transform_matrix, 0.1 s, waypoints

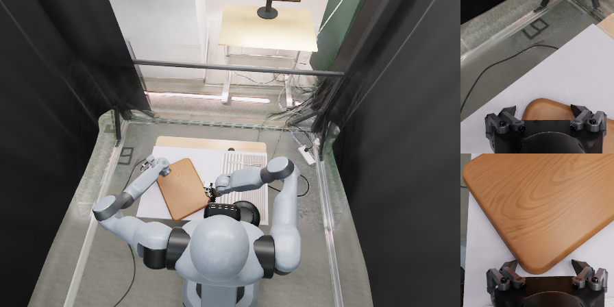R 355 117 8, 1 34 -94, 100 -6 -2, 89. L 512 471 16, 27 34 -90, 79 -61 1, 90. Camera -84 -15 1417, 48 1 -88, 7 -100 3
right matrix: 0.066 0.998 0.007 0.355 0.938 -0.064 0.342 0.117 0.341 -0.016 -0.940 0.008; gripper: 0.089
left matrix: 0.549 0.790 0.274 0.512 0.712 -0.613 0.343 0.471 0.439 0.007 -0.899 0.016; gripper: 0.090

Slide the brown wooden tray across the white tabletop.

right matrix: -0.104 0.994 -0.039 0.367 0.935 0.111 0.337 0.115 0.339 -0.001 -0.941 0.008; gripper: 0.088
left matrix: 0.488 0.845 0.218 0.450 0.770 -0.534 0.349 0.487 0.411 -0.002 -0.911 0.006
